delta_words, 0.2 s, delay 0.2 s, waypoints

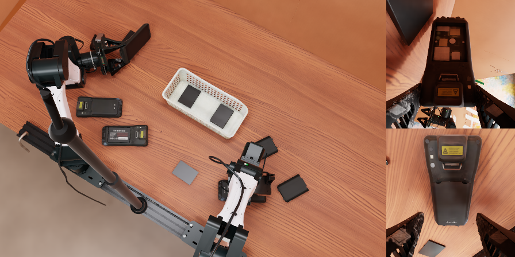R 140 1339 202, 0 100 0, -2 0 -100, 71. L -230 1322 657, 96 5 26, -6 -92 38, 74. Camera 1394, 0 96 28, 100 0 0

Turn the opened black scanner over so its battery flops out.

R right 0 tipaway 0 open 1 L right 4 up 29 tipaway 11 cw 3 tipleft 11 close 20
